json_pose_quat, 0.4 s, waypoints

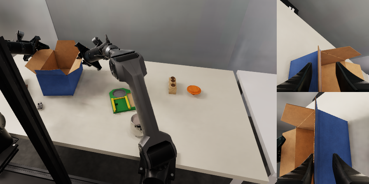R 457 150 137, 35 79 -51, 8 -57 -82, 30. L 474 360 159, 81 -38 -44, 10 -65 76, 40. Camera -316 -294 630, 75 15 -64, 20 -98 1
{"right": {"position": [0.457, 0.150, 0.137], "rotation": [0.462, -0.868, 0.050, -0.175], "gripper": 0.030}, "left": {"position": [0.474, 0.360, 0.159], "rotation": [0.349, 0.816, 0.234, 0.397], "gripper": 0.040}}

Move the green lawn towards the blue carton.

{"right": {"position": [0.447, 0.144, 0.153], "rotation": [0.469, -0.867, 0.034, -0.167], "gripper": 0.050}, "left": {"position": [0.470, 0.370, 0.165], "rotation": [0.343, 0.814, 0.238, 0.404]}}
